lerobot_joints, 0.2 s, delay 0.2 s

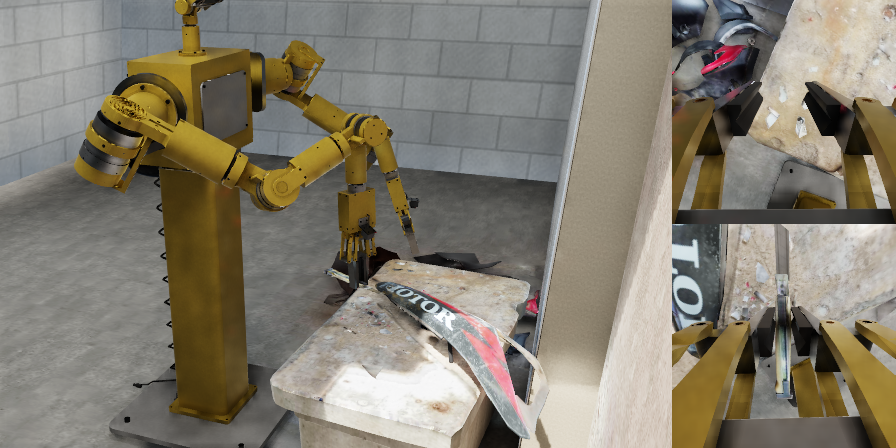R joints -31 97 58 -61 20 115 78, 419 -85 129, 5 -4 -100, -51 -86 1, 17. L joints 37 62 -21 -107 -41 106 -102, 449 336 65, 29 11 -95, 35 -94 0, 45. Camera 941 -1677 886, -32 88 -34, 94 34 0
{"right_j1.pos": -31.3, "right_j2.pos": 97.3, "right_j3.pos": 58.2, "right_j4.pos": -60.5, "right_j5.pos": 20.3, "right_j6.pos": 115.2, "right_j7.pos": 78.0, "right_grip.pos": 19, "left_j1.pos": 36.6, "left_j2.pos": 62.3, "left_j3.pos": -20.5, "left_j4.pos": -107.0, "left_j5.pos": -41.4, "left_j6.pos": 106.0, "left_j7.pos": -101.9, "left_grip.pos": 50}

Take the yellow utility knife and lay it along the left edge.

{"right_j1.pos": -30.2, "right_j2.pos": 99.4, "right_j3.pos": 58.3, "right_j4.pos": -58.4, "right_j5.pos": 18.8, "right_j6.pos": 115.2, "right_j7.pos": 88.8, "right_grip.pos": 0, "left_j1.pos": 36.6, "left_j2.pos": 62.3, "left_j3.pos": -20.5, "left_j4.pos": -107.0, "left_j5.pos": -41.4, "left_j6.pos": 106.0, "left_j7.pos": -101.9, "left_grip.pos": 51}
